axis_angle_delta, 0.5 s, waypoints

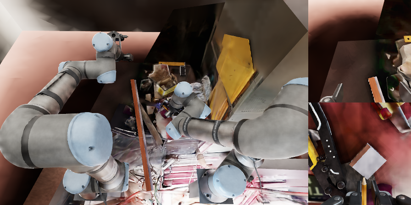R 393 -101 27, 10 10 -99, -70 72 0, 18. L 618 194 251, 53 -5 -85, -5 -100 3, 87. Camera -84 -8 960, 51 1 -86, 2 -100 0

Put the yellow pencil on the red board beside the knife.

right position: 0.0 -0.2 0.0; gripper: 0.0
left gripper: 8.7
